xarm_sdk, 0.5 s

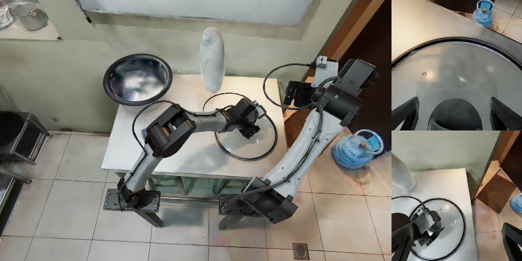R 272 -341 362, 75 -7 -65, -9 -100 0, 98. L 339 -256 58, 38 -62 -69, -85 -53 0, 78. Camera -169 -19 877, 49 1 -87, 4 -100 2
right.set_servo_cartesian([272.0, -340.6, 362.0, -179.8, -49.1, -5.6])
right.set_gripper_position(850)
left.set_servo_cartesian([338.6, -256.5, 58.5, 179.7, -46.3, -58.0])
left.set_gripper_position(671)

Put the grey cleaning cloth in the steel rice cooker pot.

right.set_servo_cartesian([272.1, -340.4, 362.1, -179.8, -49.1, -5.6])
left.set_servo_cartesian([332.9, -246.5, 55.7, 179.1, -43.1, -57.1])
left.set_gripper_position(680)
